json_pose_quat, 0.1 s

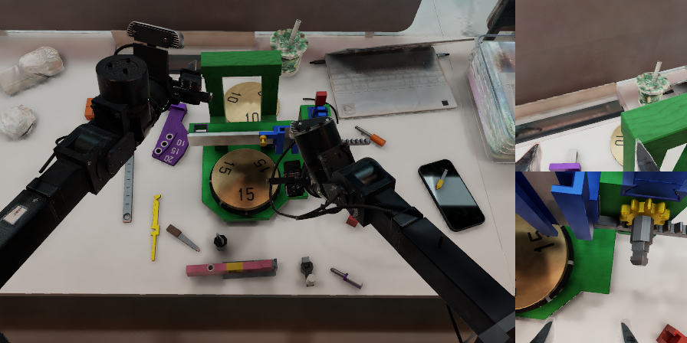R 404 -65 158, 53 16 -83, 24 -97 -3, 39. L 500 180 319, 94 -12 -31, -14 -99 -4, 55. Camera 17 -5 862, 48 4 -88, 11 -99 1
{"right": {"position": [0.404, -0.065, 0.158], "rotation": [0.049, -0.950, -0.113, -0.287], "gripper": 0.039}, "left": {"position": [0.500, 0.180, 0.319], "rotation": [0.023, 0.805, -0.069, 0.588], "gripper": 0.055}}

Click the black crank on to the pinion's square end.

{"right": {"position": [0.349, -0.070, 0.109], "rotation": [0.036, -0.980, -0.120, -0.156], "gripper": 0.040}, "left": {"position": [0.535, 0.224, 0.287], "rotation": [-0.004, 0.847, -0.064, 0.528], "gripper": 0.054}}
